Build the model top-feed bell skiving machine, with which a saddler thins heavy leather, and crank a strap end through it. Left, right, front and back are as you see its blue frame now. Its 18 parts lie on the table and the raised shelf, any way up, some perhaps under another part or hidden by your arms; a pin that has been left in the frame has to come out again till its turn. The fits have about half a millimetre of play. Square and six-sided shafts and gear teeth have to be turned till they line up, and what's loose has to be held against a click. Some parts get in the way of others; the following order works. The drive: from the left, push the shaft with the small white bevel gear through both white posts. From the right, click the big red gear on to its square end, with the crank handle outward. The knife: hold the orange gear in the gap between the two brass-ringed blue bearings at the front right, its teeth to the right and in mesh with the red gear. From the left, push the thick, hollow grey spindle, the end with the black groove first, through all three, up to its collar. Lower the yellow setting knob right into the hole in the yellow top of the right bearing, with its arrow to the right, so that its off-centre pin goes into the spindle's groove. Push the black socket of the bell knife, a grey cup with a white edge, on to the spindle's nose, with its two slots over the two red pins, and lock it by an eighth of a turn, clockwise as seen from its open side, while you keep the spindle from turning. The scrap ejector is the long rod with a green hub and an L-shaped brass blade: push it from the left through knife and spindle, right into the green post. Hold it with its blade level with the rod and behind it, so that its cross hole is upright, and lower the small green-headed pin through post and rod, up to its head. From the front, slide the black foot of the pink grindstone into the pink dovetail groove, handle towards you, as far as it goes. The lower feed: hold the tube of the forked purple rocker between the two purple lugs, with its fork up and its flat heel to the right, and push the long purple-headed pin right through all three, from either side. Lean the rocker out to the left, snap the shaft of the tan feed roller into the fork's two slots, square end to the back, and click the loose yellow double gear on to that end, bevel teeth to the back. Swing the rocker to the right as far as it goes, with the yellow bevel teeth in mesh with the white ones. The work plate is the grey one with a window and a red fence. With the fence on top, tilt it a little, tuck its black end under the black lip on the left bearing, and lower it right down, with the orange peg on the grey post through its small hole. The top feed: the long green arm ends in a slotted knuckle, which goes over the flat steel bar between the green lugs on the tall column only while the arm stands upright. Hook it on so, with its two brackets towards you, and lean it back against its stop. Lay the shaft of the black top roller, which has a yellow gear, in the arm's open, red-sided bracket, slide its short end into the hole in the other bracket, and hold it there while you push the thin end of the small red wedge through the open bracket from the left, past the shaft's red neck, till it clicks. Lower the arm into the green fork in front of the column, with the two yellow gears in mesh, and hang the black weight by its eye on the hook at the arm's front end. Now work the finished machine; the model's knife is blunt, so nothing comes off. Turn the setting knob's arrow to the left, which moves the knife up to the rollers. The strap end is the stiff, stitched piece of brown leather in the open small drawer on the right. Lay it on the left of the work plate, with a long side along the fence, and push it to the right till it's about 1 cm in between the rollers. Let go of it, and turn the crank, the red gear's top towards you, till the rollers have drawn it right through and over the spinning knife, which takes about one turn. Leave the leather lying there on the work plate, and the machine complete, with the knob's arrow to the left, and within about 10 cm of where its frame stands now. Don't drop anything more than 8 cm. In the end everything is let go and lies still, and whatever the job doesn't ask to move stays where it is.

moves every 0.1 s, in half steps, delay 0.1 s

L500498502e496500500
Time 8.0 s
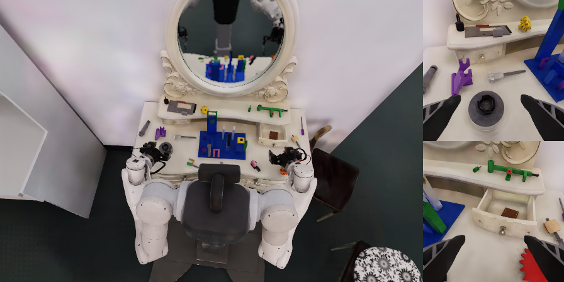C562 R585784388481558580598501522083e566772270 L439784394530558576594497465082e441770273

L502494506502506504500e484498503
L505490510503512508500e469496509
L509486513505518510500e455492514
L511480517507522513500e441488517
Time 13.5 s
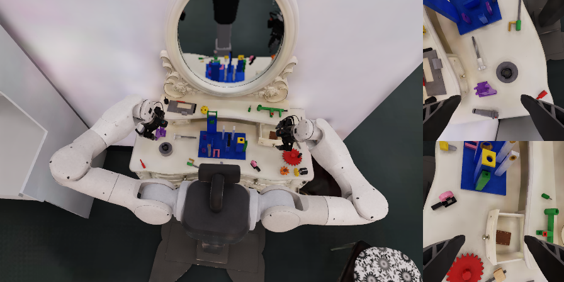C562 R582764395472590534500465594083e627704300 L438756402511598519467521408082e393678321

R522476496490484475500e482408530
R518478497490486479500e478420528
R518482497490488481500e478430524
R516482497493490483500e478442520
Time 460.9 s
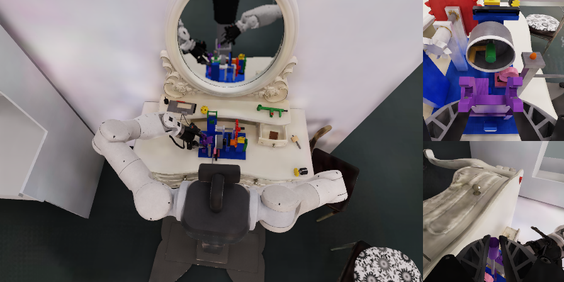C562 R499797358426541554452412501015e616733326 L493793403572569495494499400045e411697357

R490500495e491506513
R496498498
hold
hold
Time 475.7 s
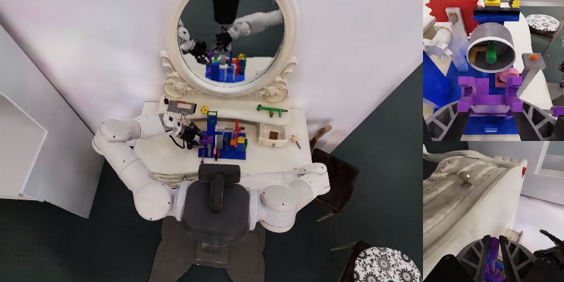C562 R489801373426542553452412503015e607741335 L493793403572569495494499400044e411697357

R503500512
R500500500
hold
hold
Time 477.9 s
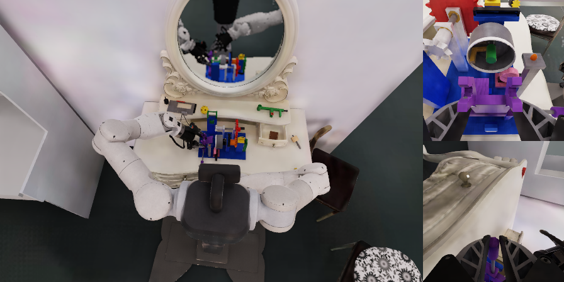C562 R489801373426542553452412503015e607741335 L493793403572569495494499400044e411697357

hold
hold
hold
hold
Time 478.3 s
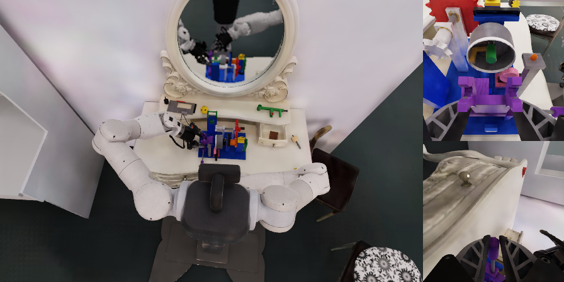C562 R489801373426542553452412502015e607741335 L493793403572569495494499400044e411697357

L502496500
L502496500
L502496500
L502496500
L502496500
L502496500
L502496500
L502496500
L502496500
L502496500
R502500500 L502496500
R504500500 L502496500
L502496500
L502496500
L502496500
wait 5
R500502502
R500502504
R500502506
R500500506
R501500508
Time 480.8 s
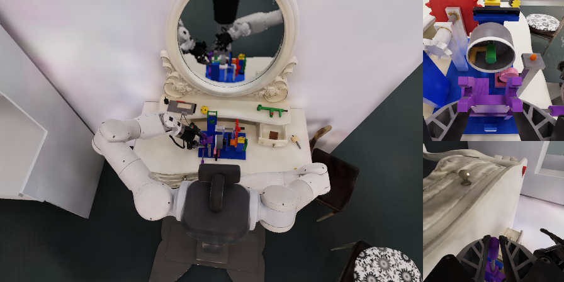C562 R489800374426542553452412502015e607740335 L493793403572569495494499400044e411697357

R501502508
R501502510
R500500500
hold
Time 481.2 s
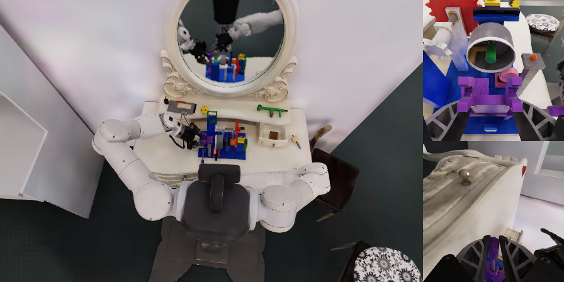C562 R489801374426542553452412502015e607740335 L493793403572569495494499400044e411697357

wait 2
R500502504
R499502506
R499502508
R500500500
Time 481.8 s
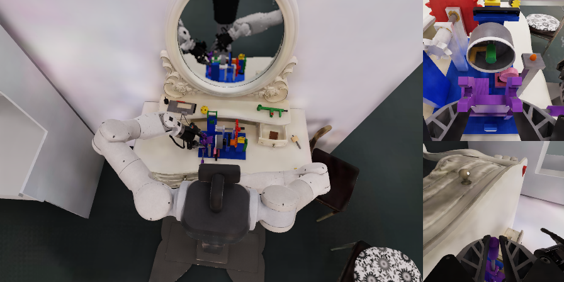C562 R489801375426542553452412502015e607740335 L493793403572569495494499400044e411697357

hold
hold
hold
hold
L504500500
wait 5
R500500504
R499500506
R499500508
R499500510
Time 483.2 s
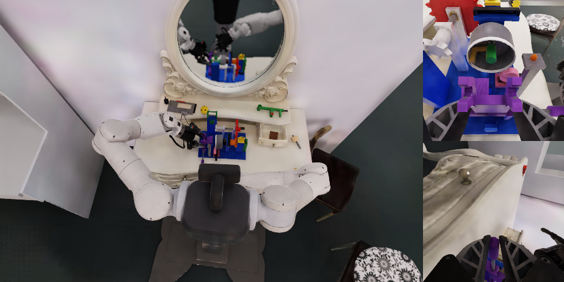C562 R489801375427542553452412503015e607740335 L493793403572569495494499400044e411697357

R501500512
R500500500
hold
hold
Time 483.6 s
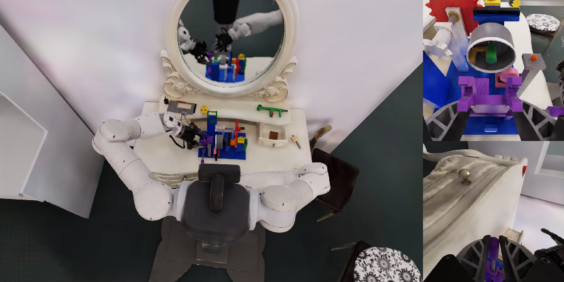C562 R489801375426542553452412502015e607740335 L493793403572569495494499400044e411697357

hold
hold
hold
L500500500
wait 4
R498500504
R499500506
R501500508
R501500510
R500500500
hold
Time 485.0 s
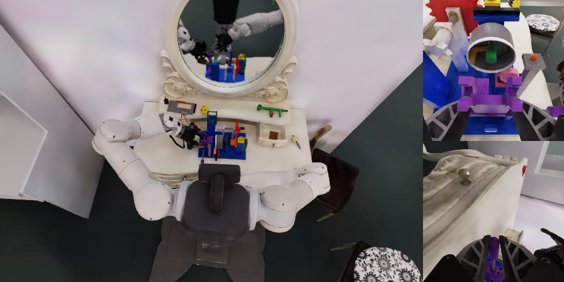C562 R489801375426542553452412503015e607740335 L493793403572569495494499400044e411697357

hold
hold
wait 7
R500500500498498500490
R502498500496496500490
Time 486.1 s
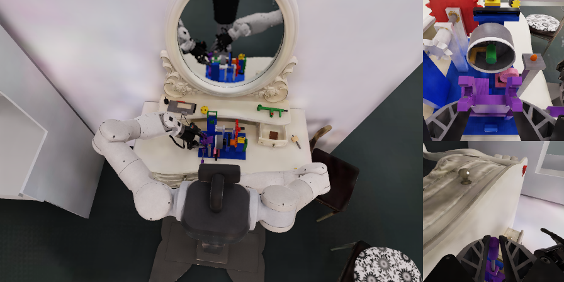C562 R489801375426542553452412502014e607740335 L493793403572569495494499400044e411697357

R502496500496496500490
R502498498496496500490
hold
hold
